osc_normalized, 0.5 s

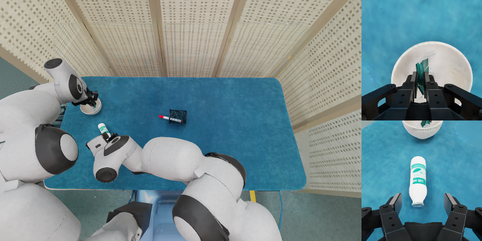R 405 417 88, 52 47 -71, 67 -74 0, 60. L 607 577 69, -4 3 -100, -57 82 5, 9. Camera 249 7 894, 36 4 -93, 13 -99 1

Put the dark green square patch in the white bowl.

[0.000, 0.002, -0.001, 0.000, 0.000, 0.000, -0.41, -0.001, -0.001, -0.001, -0.001, 0.006, -0.004, 1.00]
